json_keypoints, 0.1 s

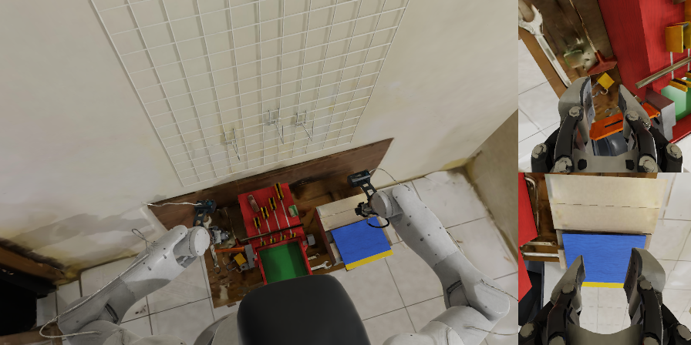R 477 -304 225, 24 11 -97, 34 -94 -2, 46. L 402 178 181, 34 -33 -88, -5 -94 33, 27. Camera 54 43 1481, 41 1 -91, 0 -100 -1
{"right": {"points": [448.4, -316.6, 340.7, 465.6, -273.0, 225.5, 487.8, -334.8, 224.1]}, "left": {"points": [361.3, 217.3, 287.1, 400.9, 155.3, 189.4, 403.2, 200.0, 173.5]}}

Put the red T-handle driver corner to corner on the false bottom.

{"right": {"points": [448.3, -315.1, 340.4, 467.4, -274.0, 224.5, 489.6, -335.9, 224.9]}, "left": {"points": [377.3, 209.2, 273.2, 415.7, 151.4, 172.7, 414.7, 195.1, 157.8]}}
